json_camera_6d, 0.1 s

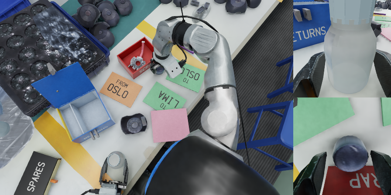R 53 -119 741, 1 31 95, -79 58 -18, 55. L -101 213 617, 9 -94 33, 100 9 -2, 55. Camera 690, 0 -31 -95
{"right": {"position": [0.053, -0.119, 0.741], "rotation": [0.607, 0.755, -0.249, -0.795, 0.579, -0.182], "gripper": 0.055}, "left": {"position": [-0.101, 0.213, 0.617], "rotation": [0.006, -0.332, -0.943, 0.996, 0.088, -0.025], "gripper": 0.055}}

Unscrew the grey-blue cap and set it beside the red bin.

{"right": {"position": [0.053, -0.119, 0.741], "rotation": [0.606, 0.753, -0.255, -0.795, 0.576, -0.189], "gripper": 0.056}, "left": {"position": [-0.101, 0.213, 0.617], "rotation": [0.006, -0.333, -0.943, 0.996, 0.087, -0.025], "gripper": 0.040}}
